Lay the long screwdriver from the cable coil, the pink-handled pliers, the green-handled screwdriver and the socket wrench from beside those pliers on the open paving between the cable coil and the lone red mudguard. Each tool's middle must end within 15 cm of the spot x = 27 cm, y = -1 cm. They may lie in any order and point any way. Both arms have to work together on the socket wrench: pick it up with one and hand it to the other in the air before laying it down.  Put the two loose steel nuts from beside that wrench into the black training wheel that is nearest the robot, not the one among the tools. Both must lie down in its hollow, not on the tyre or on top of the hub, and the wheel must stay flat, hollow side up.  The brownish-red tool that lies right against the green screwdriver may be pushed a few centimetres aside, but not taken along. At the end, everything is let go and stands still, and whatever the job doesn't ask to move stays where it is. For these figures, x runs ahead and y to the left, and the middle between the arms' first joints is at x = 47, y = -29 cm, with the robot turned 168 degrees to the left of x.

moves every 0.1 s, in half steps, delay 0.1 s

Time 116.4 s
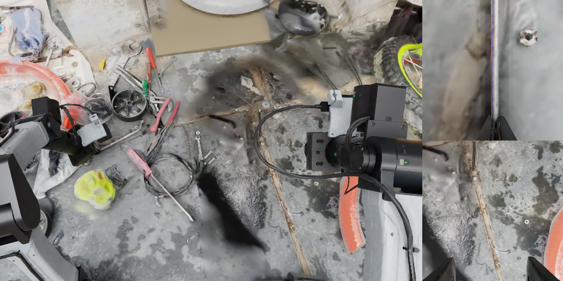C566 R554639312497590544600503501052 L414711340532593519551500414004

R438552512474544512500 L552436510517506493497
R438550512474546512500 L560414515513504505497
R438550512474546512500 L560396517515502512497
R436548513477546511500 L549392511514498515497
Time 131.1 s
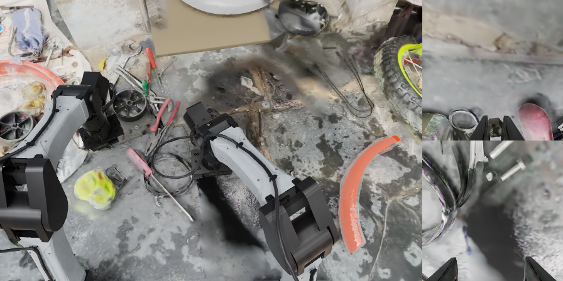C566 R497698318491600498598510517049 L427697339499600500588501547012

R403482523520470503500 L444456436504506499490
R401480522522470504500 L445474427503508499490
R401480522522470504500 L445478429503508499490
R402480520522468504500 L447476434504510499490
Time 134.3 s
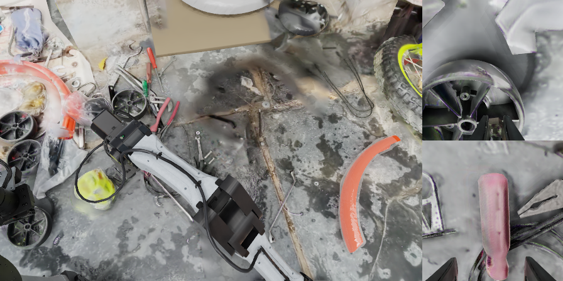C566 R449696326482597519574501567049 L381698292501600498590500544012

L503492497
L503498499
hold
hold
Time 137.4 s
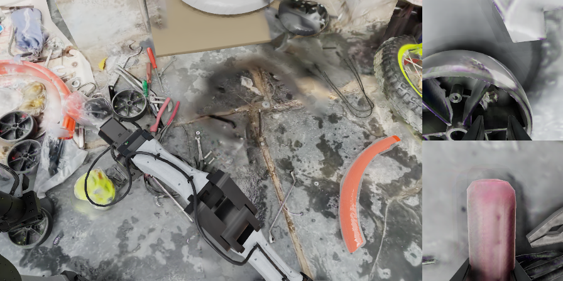C566 R448709328482596519571500570025 L384703289504600496590498544018

L510412550515506512500
L528430565517510510500
R500478500 L547454572516512508518
R500456500 L553466572515510505518
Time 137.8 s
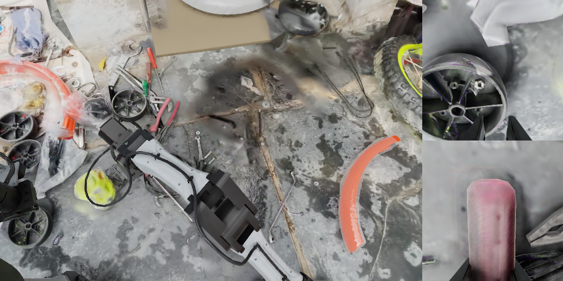C566 R448709328482597519571500570025 L386693294502600500592499538023

R497428501 L554472575515508505509
R490406509506502506490 L553472576516506503500
R496394518510506512490 L552476580516506503500
R511392517512512515490 L555480579516506503500
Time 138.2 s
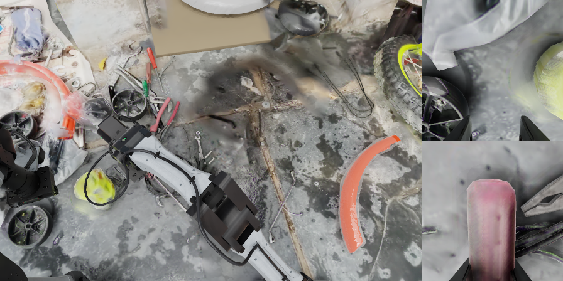C566 R452704325488598514571499570025 L396692304501600504595498530036

R537406509512520513490 L557486578514508503500
R553408506516524514490 L558484576512508502500
R563422501514528514490 L555484577512508502500
R568440499513530511490 L557484578514506503500
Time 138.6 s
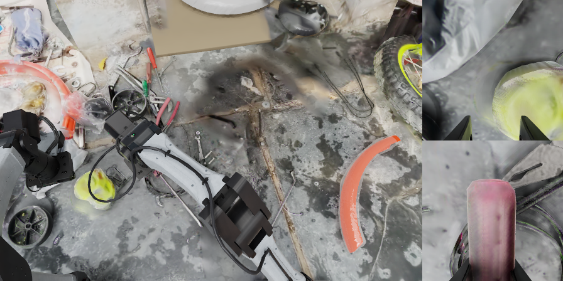C566 R459698324487598515576500565025 L405691315500600509597498522036

R574454501512532508490 L557484578515506501500
R576458502513532507490 L557484578514508503500
R573456503514532507490 L557484578512508502500
R573454503516530508490 L560484577512510502500
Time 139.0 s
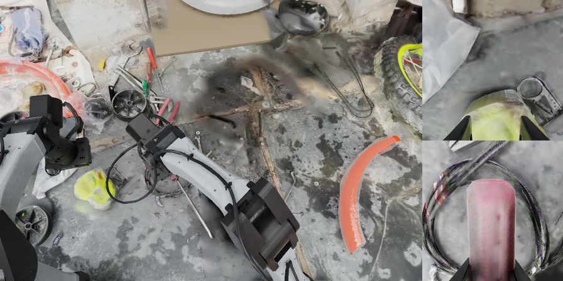C566 R472697322489598517585500553025 L414691326501599514599497515036

R573456503516530508490 L560484577514510503500
R575458503515530505490 L560482577514510503500
R575460503515532505490 L560482577514508503500
R573464503515532505490 L560484577514508503500
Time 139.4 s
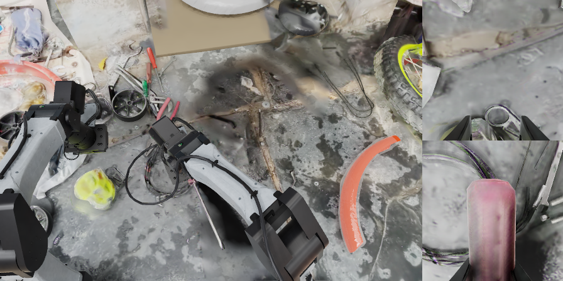C566 R485695320492598520591499541025 L424691337502598518600496507036

R575464503515532505490 L559484574514510503500
R573466505515530505490 L557486573513510505500
R549466507516522503490 L538484554511506504500
R537468509516518503490 L534492548509504503500
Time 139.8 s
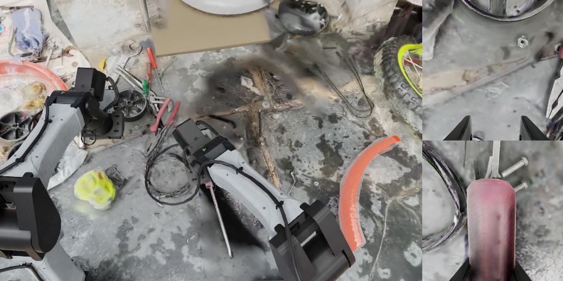C566 R496695318495598521596499528025 L432691346504598522600496500036

R531470507516516503490 L531494545509504503500
R535472508513516505490 L534498546509504503500
R530470511516514503490 L531498537509504505500
R516470514516510503490 L523500531509502505500
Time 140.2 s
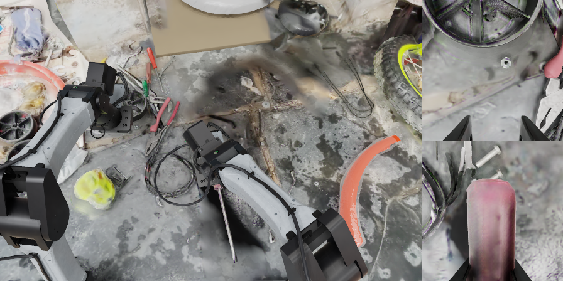C566 R503694317496597522598499521025 L437693353505597524600496496036

R506470513514506503490 L515502524507500505500
R503472514514506503490 L512502521508498503500
R502472513514506503490 L512502519506498502500
R502472513514504503490 L512504515
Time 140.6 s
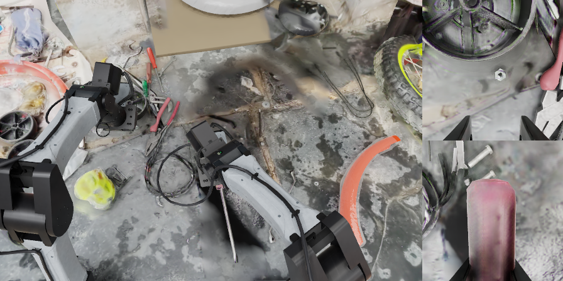C566 R504694317497597523598499519025 L439695355504597526600497495036

R502472513514504503490 L512510513
R502476511511504504490 L514510514503500503500
R502486507506502502490 L513504511
R501496503 L510500508
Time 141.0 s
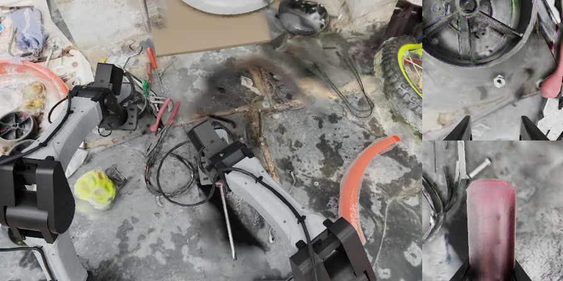C566 R504691318495596528598499518025 L439697356505596526600497495036

L508496507
L508496507
L508498507
L508496507
L506496506
L504494508
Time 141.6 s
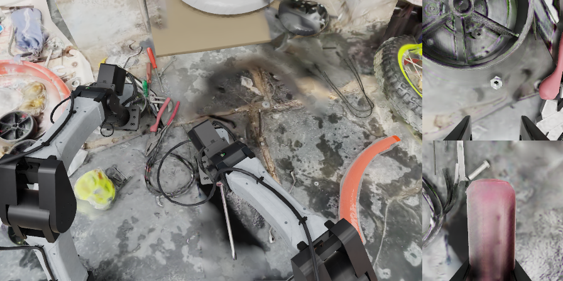C566 R504691319496596529598499517025 L440698356504596526600497494036

L502492507
L500494506
L501496504
hold
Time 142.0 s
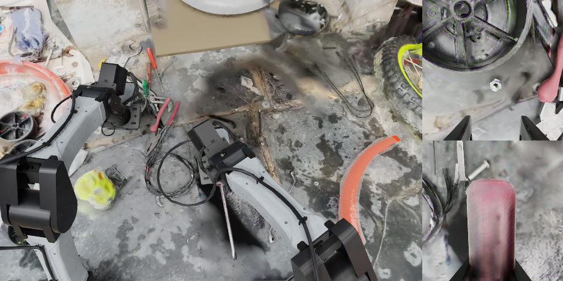C566 R504691319496596529598499517025 L440697357503596527600498495036

hold
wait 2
R523502495500508500490 L502520507494496500500
R545502493500514500490 L503538516485490499500
R568502488502522501490 L503554516479486499500
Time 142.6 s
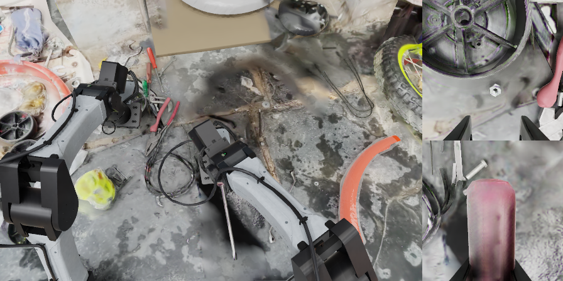C566 R506691318497596528599499516025 L441698359503596527600498496036

R574496488504524501490 L503560514477484500500
R579496488506526502490 L502550505481488500500
R579498488504526499490 L501542498487492500500
R581500487504526499490 L500534489489496500500
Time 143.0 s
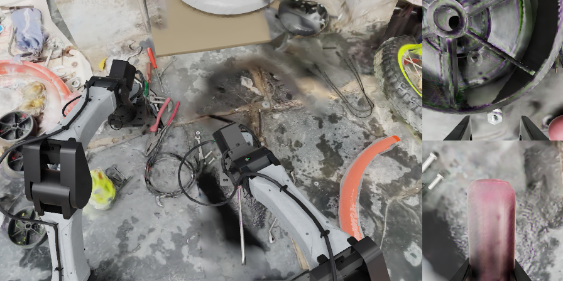C566 R519691316500596529600500502025 L441708361501599515600498503036

R581502487503526499490 L498532487489498500500
R584502485503526499490 L500522489493500502500
R583502487504526499490 L498512493
R579502488505524498490 L498510493
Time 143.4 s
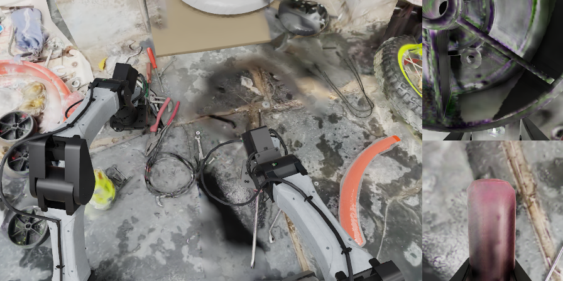C566 R533692314504595530599500486025 L441712361501599512600499504036

R577502487503522497490 L500508494
R579504486503522497490 L498510493
R577506485501520498490 L498508493
R577504485501518498490 L500508494496500499464
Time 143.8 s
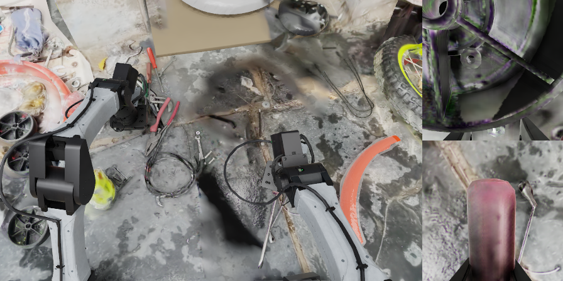C566 R547692312509595530595500470025 L441712361501599512600499504036

R575504486501518498490 L500508494496500499464
R573508486502518501490 L500508494496500499488
R571512485502518501490 L502508494497500497490
R564526487502514501490 L502508494497500497490
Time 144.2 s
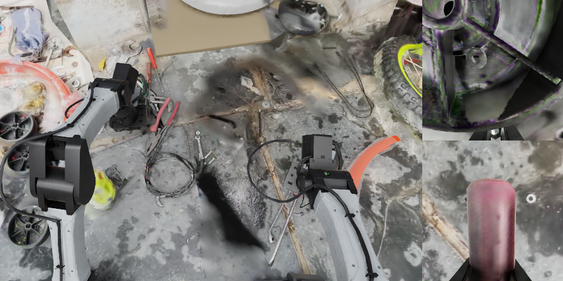C566 R562693310515594529589499455025 L440712361499599512600500504011

R558538487501512503490 L502508494497500497490
R540558489499508502490 L502508494
R527574489497504503490 L502508494
R508580488492498504490 L503478486
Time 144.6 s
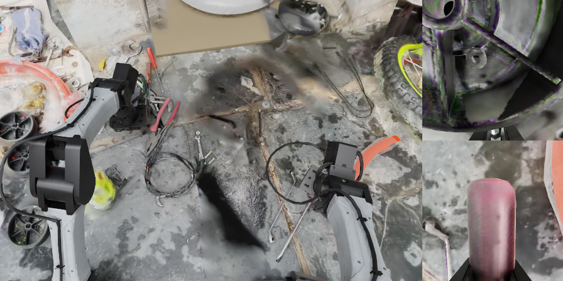C566 R572696309519593531584501446025 L440712361499599512600500504011

R498574487492496506490 L503448480
R493556491494496504490 L502434482
R492536493494496504490 L498408489506500500490
R492520493495496502490 L494380494515498501490
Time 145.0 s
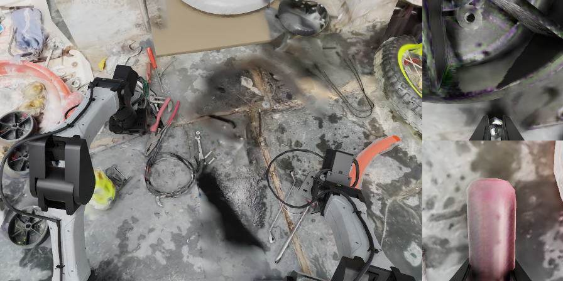C566 R574708308519594530583500445025 L441712355501600503600499504011

R492512497 L489358500521498501490
R494512498497496503518 L478356496527496501490
R494512498497496503518 L467370484525492501490
R494512498497496503515 L453402458518490502490
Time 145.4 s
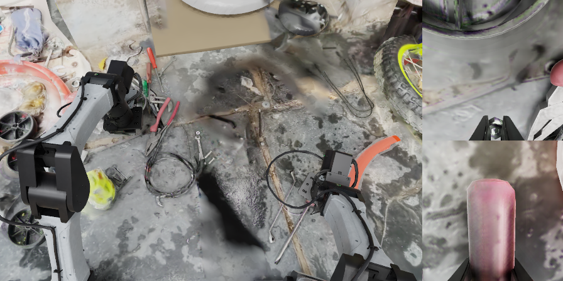C566 R574708308519594529583500445034 L441700351502600503600498504011

R493510495 L439432440511488504490
R496482494 L432452433507486505490
R498454495 L433456438509488503490
R501430503 L435454443513488505490
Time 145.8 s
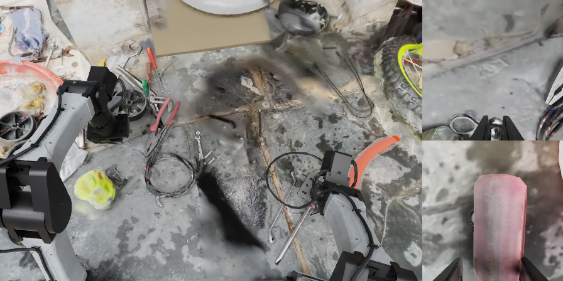C566 R573709305518595525584498446042 L433695340502600501599498510011

R515400522514500497500 L438454442513490505490
R525390520514500497500 L439456440513490505490
R526394511512500496500 L439462440511492504490
R531396509512498496500 L437464439511492504490
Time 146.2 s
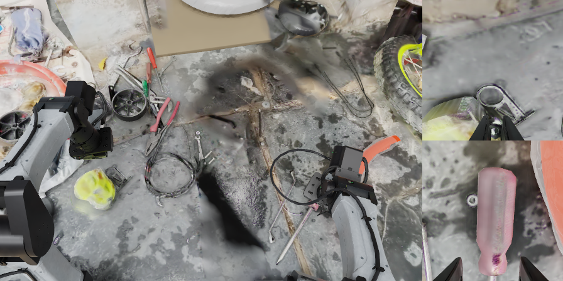C566 R574698304517596523584499445042 L424694329502600501598498518011

R533398503512498496500 L437466439511492504490
R536400500510498495500 L439466440513492507490
R534402499510496495500 L439468438513494507490
R532406499510496497500 L439470438510494508490
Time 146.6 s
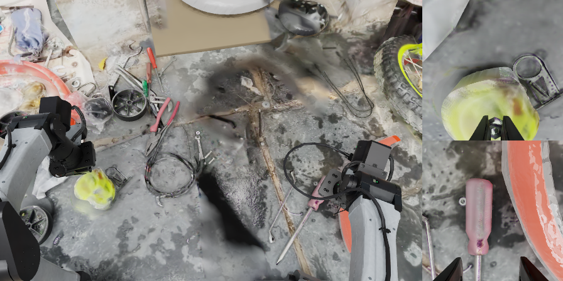C566 R579685301517596524583499445042 L415693318503600500597497525011

R531408496510496497500 L439472438510494508490
R520432503510496495500 L440474436508494507490
R510454508510494495500 L441476434508494507490
R502472507508496496500 L441478432508496507490
